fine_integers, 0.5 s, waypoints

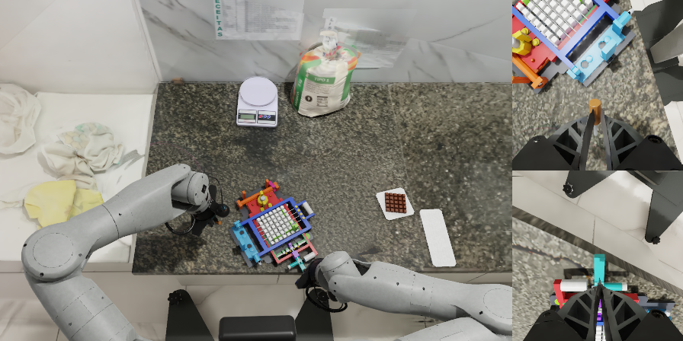R 286 -171 75, 29 15 -94, -49 87 -1, 2. L 419 107 145, 1 -21 -98, -95 30 -8, 10. Camera 8 12 1236, 47 -2 -88, -2 -100 2
28646,-17131,7549,-7085,27235,1060,238,41858,10695,14456,17734,-24401,2700,1022

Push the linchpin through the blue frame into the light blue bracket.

28633,-17133,7535,-7083,27224,1059,296,36277,3456,14150,16135,-18863,7428,0
